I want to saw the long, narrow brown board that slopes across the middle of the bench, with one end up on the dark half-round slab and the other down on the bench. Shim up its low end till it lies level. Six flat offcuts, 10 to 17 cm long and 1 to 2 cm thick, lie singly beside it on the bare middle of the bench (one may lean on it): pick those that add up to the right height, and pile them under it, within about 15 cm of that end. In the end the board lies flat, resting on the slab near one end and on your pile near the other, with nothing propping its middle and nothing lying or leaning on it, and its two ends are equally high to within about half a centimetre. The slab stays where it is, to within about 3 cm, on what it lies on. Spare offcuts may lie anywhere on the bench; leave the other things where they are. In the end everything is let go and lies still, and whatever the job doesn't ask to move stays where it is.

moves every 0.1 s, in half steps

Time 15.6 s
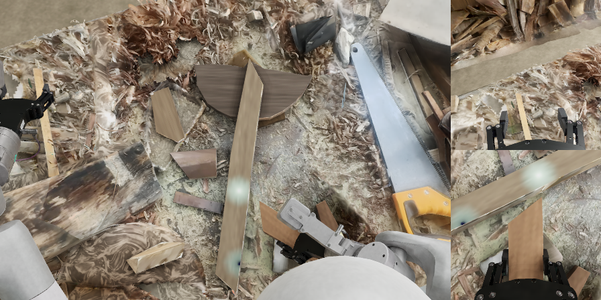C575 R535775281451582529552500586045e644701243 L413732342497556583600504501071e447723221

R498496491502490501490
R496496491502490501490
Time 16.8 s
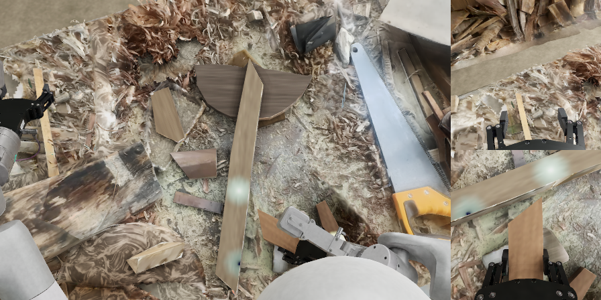C575 R535778279449582527545499589045e645700245 L413732342497556583600504501071e447723221

R498516499
R498510499
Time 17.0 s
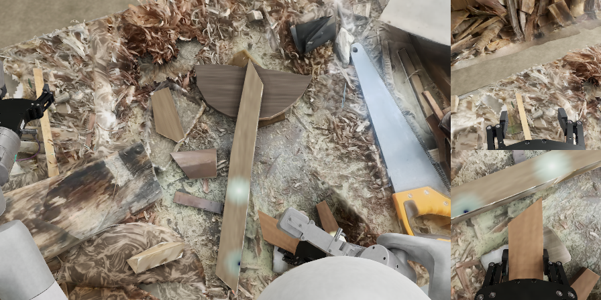C575 R535779279449582527546499589045e644700245 L413732342497556583600504501071e447723221

R498502499499500502517
R496500499498500501517
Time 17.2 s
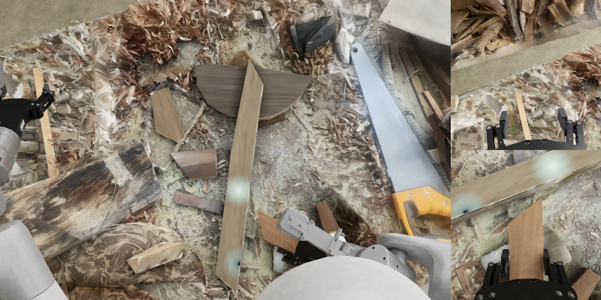C575 R535780278449582526545500589053e644700245 L413732342497556583600504501071e447723221

R498500499498500499514
hold
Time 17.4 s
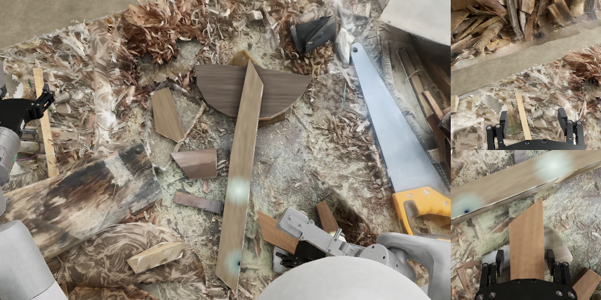C575 R535780278449582526545500589061e644701245 L413732342497556583600504501071e447723221

hold
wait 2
R492470506500500500510
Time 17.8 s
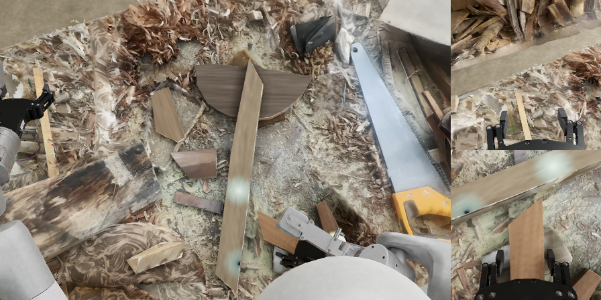C575 R535779278449582526545500589062e644701245 L413732342497556583600504501071e447723221

R485440510500500500510
R505430533501494502507
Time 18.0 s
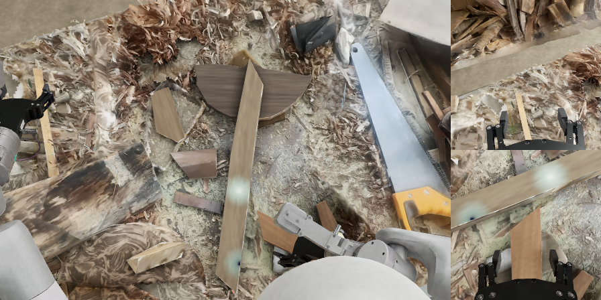C575 R534772280449582525545501589069e645699246 L413732342497556583600504501071e447723221

R532438549501490502500
R552458560504490499500
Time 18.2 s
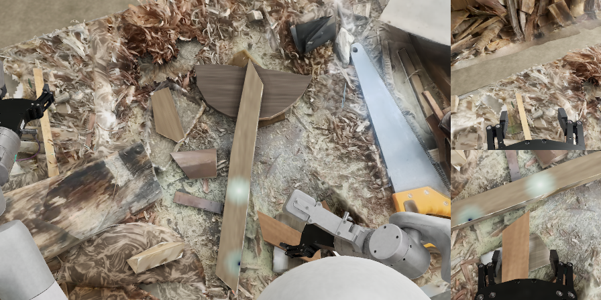C575 R537767285447582523542501591070e648693250 L413732342497556583600504501071e447723221

R553470556504490499500
R550478550502490499500
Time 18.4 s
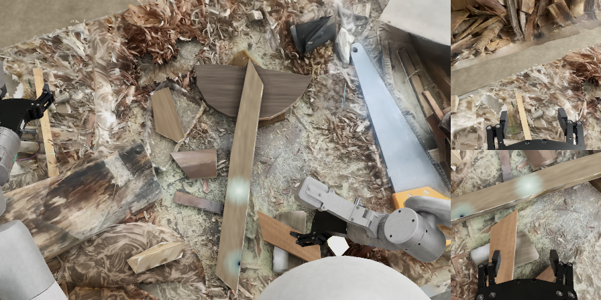C575 R542764289446581522538501592070e652685254 L413732342497556583600504501071e447723221

R552480550502490499500
R554480553502490501500
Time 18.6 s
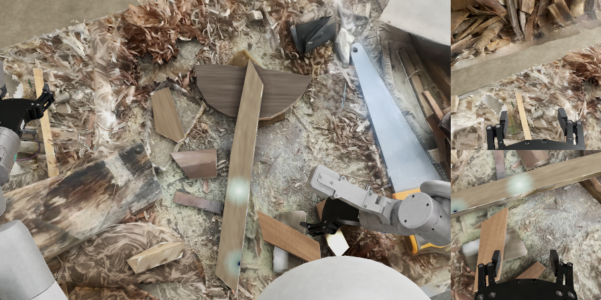C575 R546761294444580520535501594070e654676257 L413732342497556583600504501071e447723221

R555482549502492499500
R555484547503492497500
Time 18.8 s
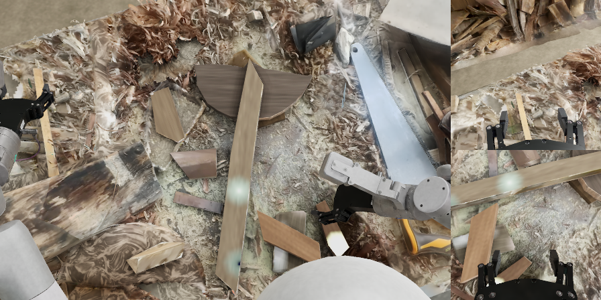C575 R551759299443580519532501595070e655667260 L413732342497556583600504501071e447723221

R555482547501490498500
R553482548501490498500
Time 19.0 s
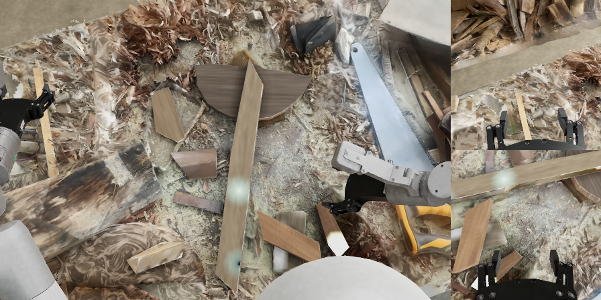C575 R555757303442580516529501596070e654659262 L413732342497556583600504501071e447723221

R554480551502490499500
R552478550502490499500
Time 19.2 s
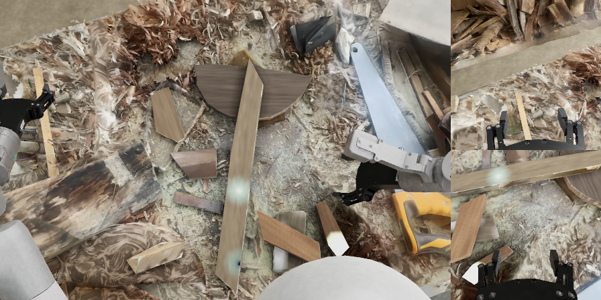C575 R560755308441580514525501597070e654653264 L413732342497556583600504501071e447723221

R551480548502492499500
R530486533
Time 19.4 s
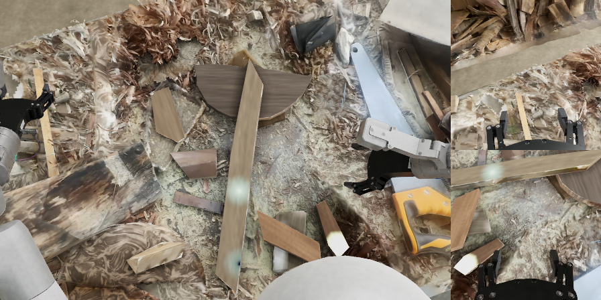C575 R564753312441580514523500597070e653648265 L413732342497556583600504501071e447723221

R526490526502496499500
R523490521
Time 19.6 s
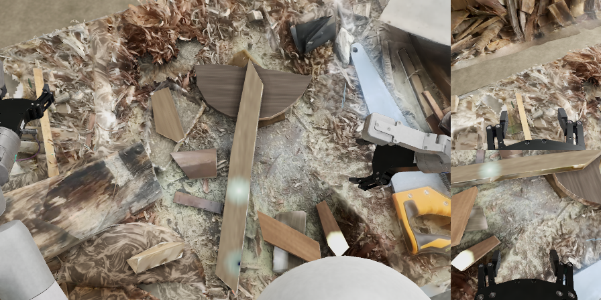C575 R566752314441580513521500598070e652647265 L413732342497556583600504501071e447723221

R525490524500496500500
R520492518
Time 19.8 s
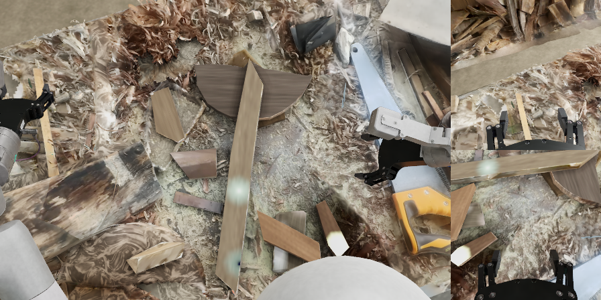C575 R569751316441580512520500598070e652646265 L413732342497556583600504501071e447723221

R515492519502498501500
R513492514
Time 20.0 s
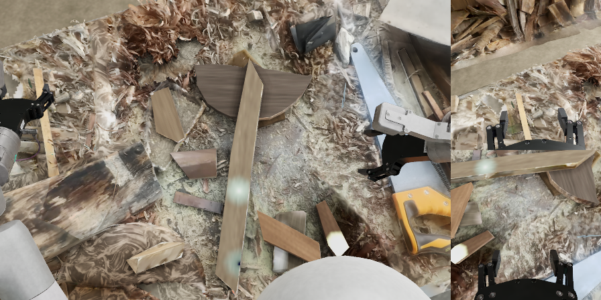C575 R570750317441580512520500598070e652645265 L413732342497556583600504501071e447723221

R509494511500498500500
R510496509
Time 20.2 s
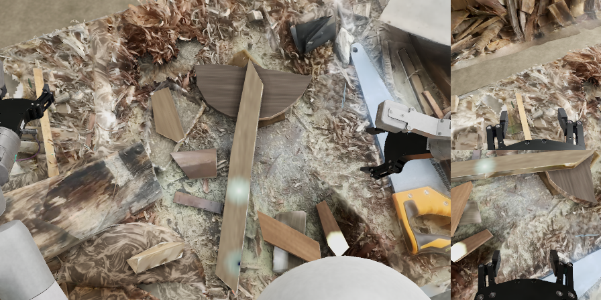C575 R571750318441580511519500598070e652645265 L413732342497556583600504501071e447723221

R509496511500498500500
R510496509
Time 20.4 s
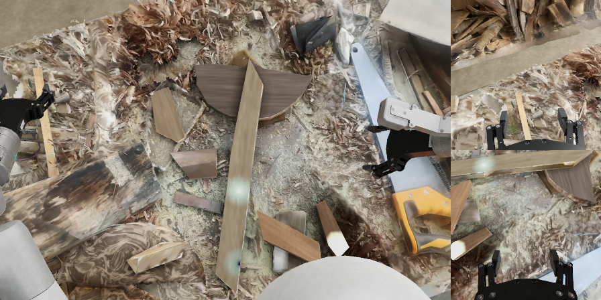C575 R572750319441580511518500598070e652645265 L413732342497556583600504501071e447723221

R506496508
R503498505
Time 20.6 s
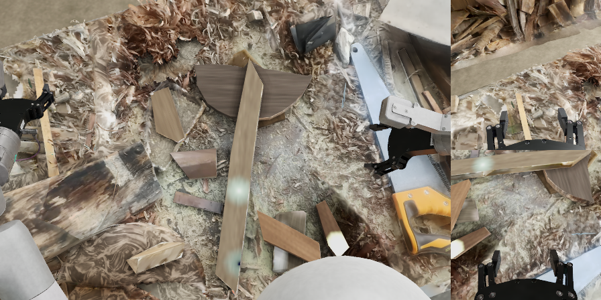C575 R572749319441580511518500598070e652644265 L413732342497556583600504501071e447723221

hold
hold
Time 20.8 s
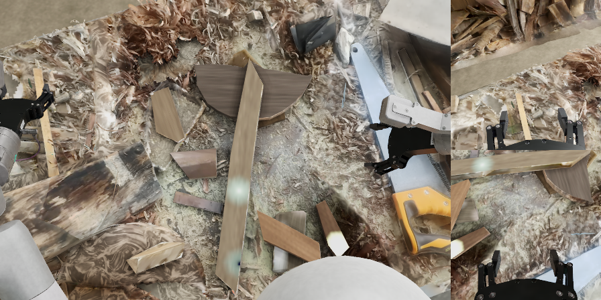C575 R572749320441580511518500598070e652644265 L413732342497556583600504501071e447723221

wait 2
L503498503e500500500
L514496510503502505500e498500499
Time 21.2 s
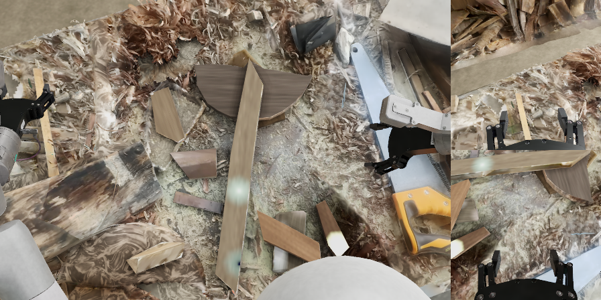C575 R572749320441580511518500598070e652644265 L414732342496556583600505501071e447723220

L532490519506506510500e497498497
L551490527507510512500e493498496
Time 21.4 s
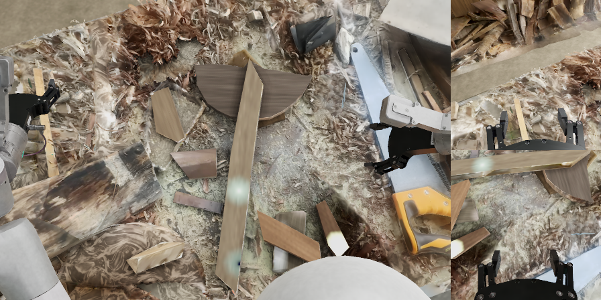C575 R572749320441580511518500598070e652644265 L417730345496554584600509499071e447722220

L567490534507512512500e491496495
L584488534508514515500e490496493
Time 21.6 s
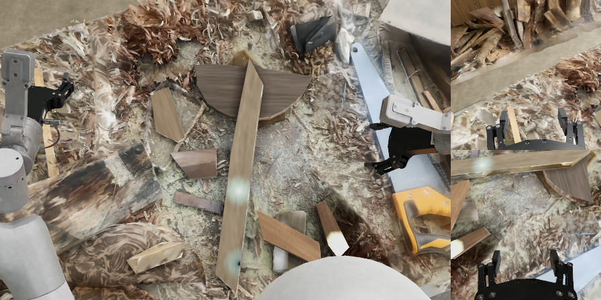C575 R572749320441580511518500598070e652645265 L425729348497551586599513495071e446722220

L602486535513516514500e488494492
L618490531515518513500e486494490
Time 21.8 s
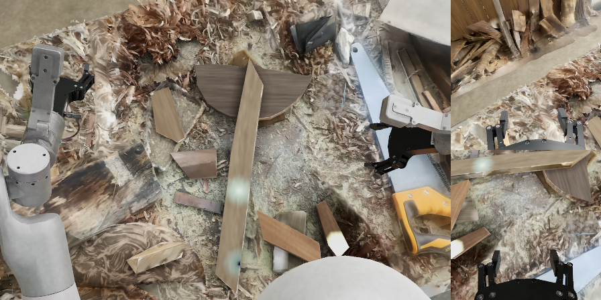C575 R572749320441580511518500598070e652645265 L435727352500546589598518491071e444721219

L631502520514518510500e487494488
L643508507511516505500e487494488
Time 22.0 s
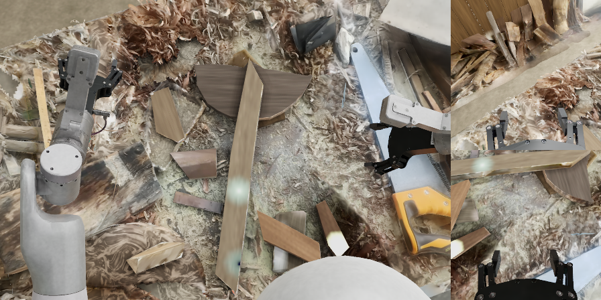C575 R572749320441580511518500598070e652645265 L448727354503541591597522487071e443721218

L652516493511516499500e487494488
L652524478508514494500e485492485
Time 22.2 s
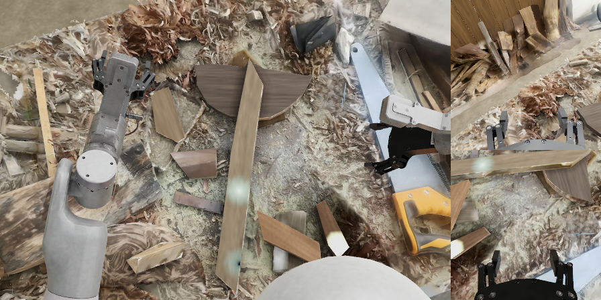C575 R572749320441580511518500598070e652645265 L463728353508537592596521483071e442720217

L646538460503512490500e485492485
L640546444499510489500e485492485
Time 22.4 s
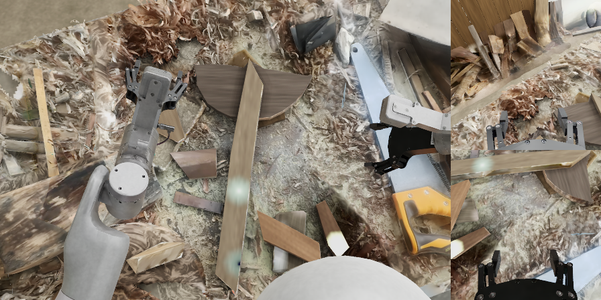C575 R572749320441580511518500598070e652645265 L478731349512536593596518481071e440719215

L628558428494506486500e484492483
L613566415488502484500e486490484
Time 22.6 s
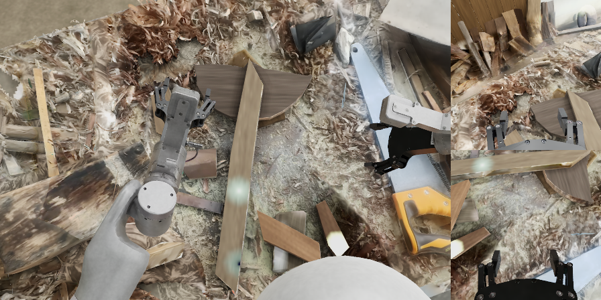C575 R572749320441580511518500598070e652645265 L490737342515537592597512480071e439719214

L597572405483500485500e485490485
L583574399479498486500e485490485
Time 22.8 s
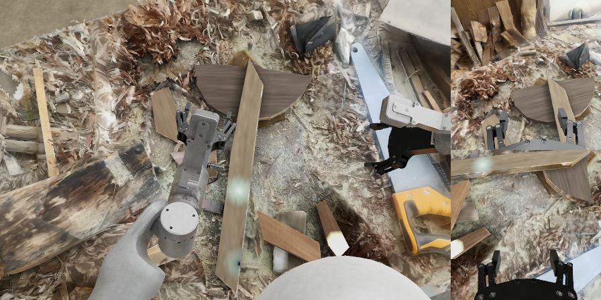C575 R572749320441580511518500598070e652645265 L499744332516542589598505480071e437718213

L567576394477496487500e487492486
L553572394476494489500e489492487
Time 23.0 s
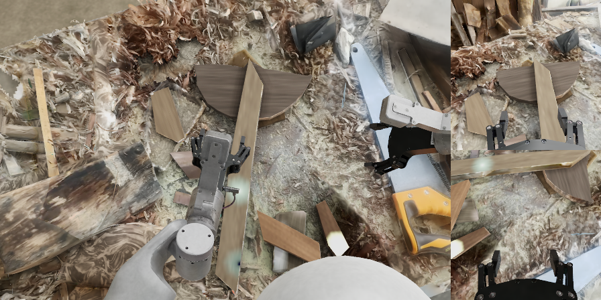C575 R572749320441580511518500598070e652645265 L504752322516549586598499483071e436717211

L539568397475494493500e491492489
L530560407476496495500e493494490
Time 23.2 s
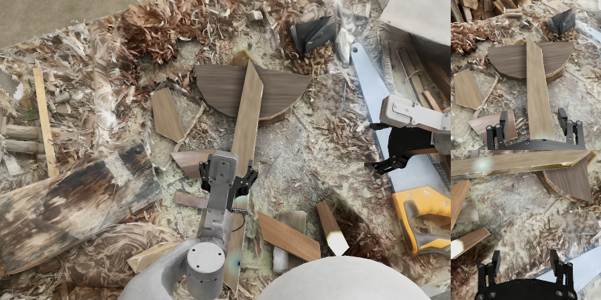C575 R572749320441580511518500598070e652645265 L508758312515556582599495485071e435716210

L522548421480496497500e494494492
L513534439484496498500e495496495
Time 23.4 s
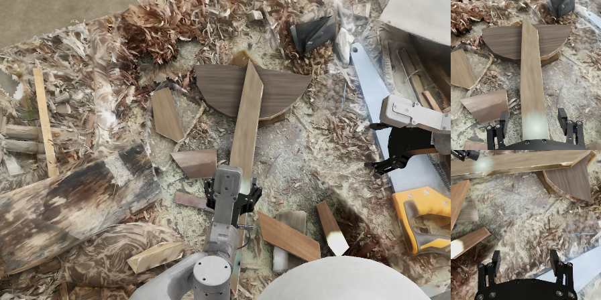C575 R572749320441580511518500598070e652645265 L510763305514561578599493487071e435716210

L508520463492498500500e497498497
L502508484e499498498
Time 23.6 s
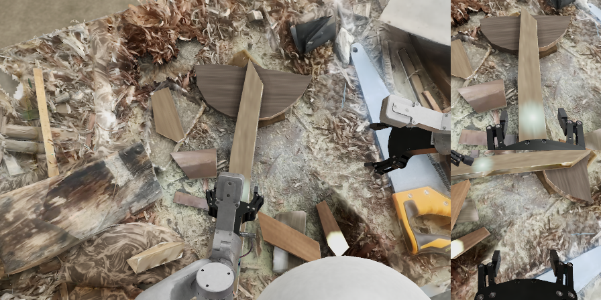C575 R572749320441580511518500598070e652645265 L510765302514562577599493488071e434716209

L501502496
hold
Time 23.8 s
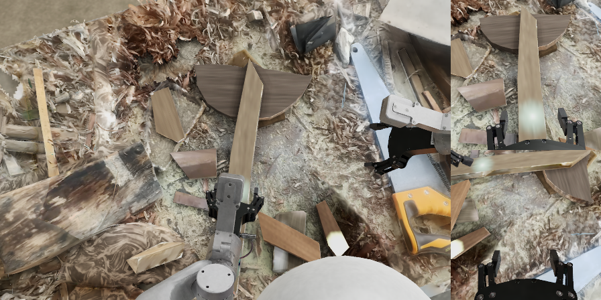C575 R572749320441580511518500598070e652645265 L510765302514563577599493488071e434716209

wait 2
L504526516
L508550531499500502500
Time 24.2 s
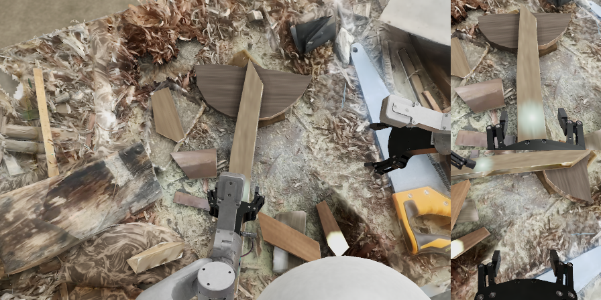C575 R572749320441580511518500598070e652645265 L511768304514563577599493488071e436716210

L505542528
L504532522
